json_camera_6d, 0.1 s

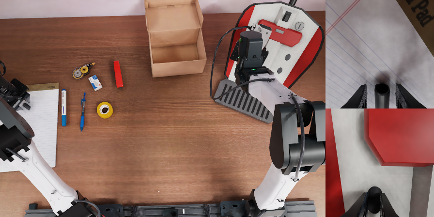R 299 -214 915, 33 -55 77, 92 38 -12, 13. L -493 -14 961, 5 38 92, 56 -78 29, 29. Camera 913, 0 -35 -94
{"right": {"position": [0.299, -0.214, 0.915], "rotation": [0.223, -0.742, -0.632, 0.916, 0.381, -0.124], "gripper": 0.013}, "left": {"position": [-0.493, -0.014, 0.961], "rotation": [-0.827, -0.503, 0.251, 0.560, -0.776, 0.291], "gripper": 0.029}}

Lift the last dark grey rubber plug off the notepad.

{"right": {"position": [0.299, -0.214, 0.915], "rotation": [0.223, -0.742, -0.632, 0.916, 0.381, -0.124], "gripper": 0.000}, "left": {"position": [-0.493, -0.014, 0.961], "rotation": [-0.827, -0.504, 0.250, 0.560, -0.776, 0.290], "gripper": 0.004}}
